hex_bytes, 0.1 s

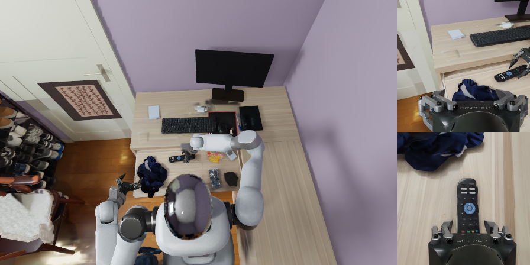R -133 1454 575, -39 92 4, -13 -10 99, 65. L -401 1257 388, 15 59 79, 98 2 -20, 102. Camera 1473, -1 88 47, 100 1 0

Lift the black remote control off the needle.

7F980081A8008008005EB800800800800800800000
